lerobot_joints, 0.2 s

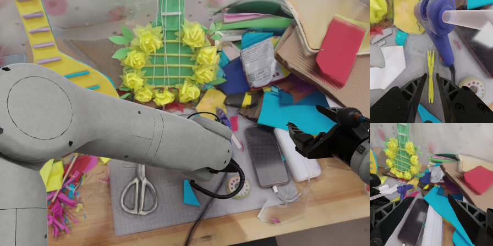R joints -120 -79 124 -134 -5 48 51, 356 -296 166, 77 23 -59, 28 -96 -1, 82. L joints 173 93 -134 -94 -152 10 36, 345 -87 20, 20 -14 -97, -57 -82 0, 27. Camera 110 16 824, 39 -7 -92, -19 -98 0
{"right_j1.pos": -119.5, "right_j2.pos": -79.2, "right_j3.pos": 124.1, "right_j4.pos": -133.8, "right_j5.pos": -4.5, "right_j6.pos": 48.0, "right_j7.pos": 51.5, "right_grip.pos": 100, "left_j1.pos": 173.0, "left_j2.pos": 93.4, "left_j3.pos": -134.2, "left_j4.pos": -94.1, "left_j5.pos": -152.1, "left_j6.pos": 10.3, "left_j7.pos": 36.0, "left_grip.pos": 33}

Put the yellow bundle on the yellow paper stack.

{"right_j1.pos": -119.5, "right_j2.pos": -79.2, "right_j3.pos": 124.1, "right_j4.pos": -133.8, "right_j5.pos": -4.5, "right_j6.pos": 48.0, "right_j7.pos": 51.5, "right_grip.pos": 100, "left_j1.pos": 172.8, "left_j2.pos": 94.8, "left_j3.pos": -132.6, "left_j4.pos": -93.5, "left_j5.pos": -153.0, "left_j6.pos": 9.3, "left_j7.pos": 34.5, "left_grip.pos": 25}
